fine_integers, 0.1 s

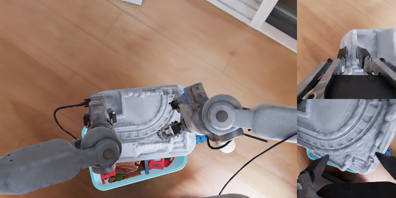R 311 -44 254, 10 33 -94, 31 -91 -29, 101. L 406 164 237, 53 6 -85, -1 -100 -8, 22. Camera 117 53 1445, 24 -3 -97, -14 -99 0
31072,-4411,25417,-27841,-4234,-2095,10140,40584,16384,23746,-29523,450,-8448,2162

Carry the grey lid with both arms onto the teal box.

29014,-2041,26015,-27360,-5228,-1957,10140,36656,16728,23640,-29729,-279,-8223,564
